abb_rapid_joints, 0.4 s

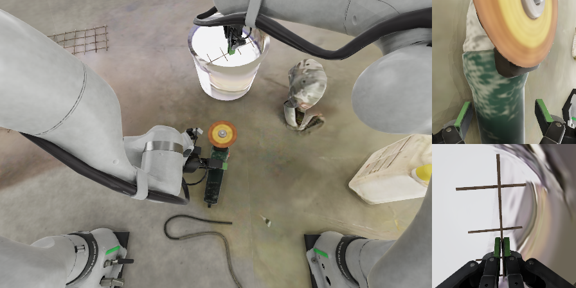R joints 15 45 16 -65 -12 111 97, 691 -48 209, 4 3 -100, -90 -43 -5, 3. L joints -17 18 -27 -147 -132 150 101, 285 -1 42, 9 -73 -67, -21 -68 71, 82. Camera 77 4 721, 40 0 -91, 1 -100 0
T_ROB_R: MoveAbsJ [15.4,45.1,16.4,-64.9,-12.0,111.4,97.5], vmax, fine, tool0;
T_ROB_R: g_MoveTo 2.6;
T_ROB_L: MoveAbsJ [-16.6,18.4,-27.1,-147.0,-132.1,149.9,100.8], vmax, fine, tool0;
T_ROB_L: g_MoveTo 81.6;

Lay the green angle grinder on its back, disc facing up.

T_ROB_R: MoveAbsJ [17.1,53.7,14.7,-61.4,-13.5,117.7,98.1], vmax, fine, tool0;
T_ROB_R: g_MoveTo 0.4;
T_ROB_L: MoveAbsJ [-16.0,18.8,-27.2,-146.9,-131.1,150.9,99.6], vmax, fine, tool0;
T_ROB_L: g_MoveTo 81.1;
